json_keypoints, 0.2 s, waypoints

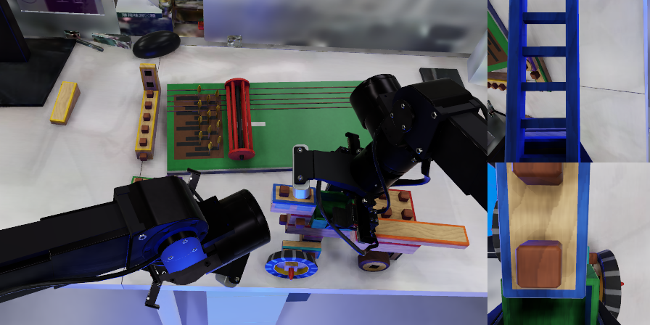R 312 -133 138, -1 29 -96, 100 0 -1, 52. L 248 104 155, 52 23 -82, -85 24 -47, 31. Camera -10 8 700, 57 0 -82, 7 -100 5
{"right": {"points": [313.9, -168.4, 252.7, 276.6, -133.5, 138.4, 348.2, -133.2, 137.5]}, "left": {"points": [184.6, 75.8, 253.3, 226.0, 109.7, 142.9, 269.1, 97.3, 167.0]}}

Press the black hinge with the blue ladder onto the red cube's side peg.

{"right": {"points": [315.3, -168.5, 251.3, 298.7, -135.3, 136.2, 329.7, -135.1, 136.0]}, "left": {"points": [142.5, 48.9, 262.1, 210.4, 82.7, 168.6, 224.8, 71.9, 177.3]}}
